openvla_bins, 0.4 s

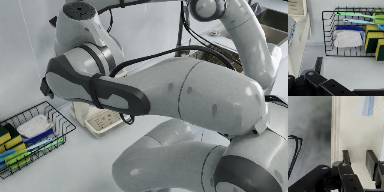R -260 -173 1218, -1 81 59, -64 -46 62, 25. L -248 -19 878, -33 48 81, -71 44 -55, 88. Camera 914, 1 -79 -62

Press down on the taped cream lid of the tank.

133 109 110 128 128 128 110 128 128 128 128 128 128 255
